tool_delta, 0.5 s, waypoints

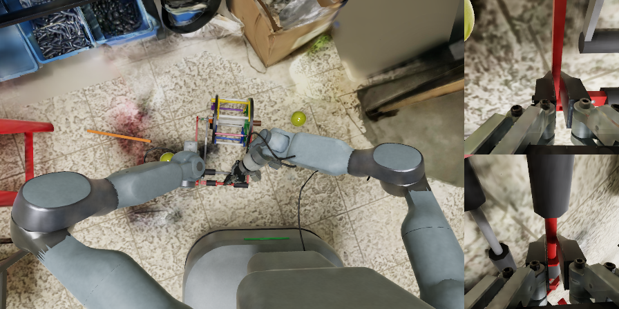R 63 1040 -68, -53 69 -49, -5 -60 -80, 10. L -60 1039 -34, 1 99 -11, 100 -2 -6, 7. Camera 1105, 9 100 5, 100 -9 0

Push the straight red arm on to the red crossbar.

R500500500500500500490 L500508500500500500493
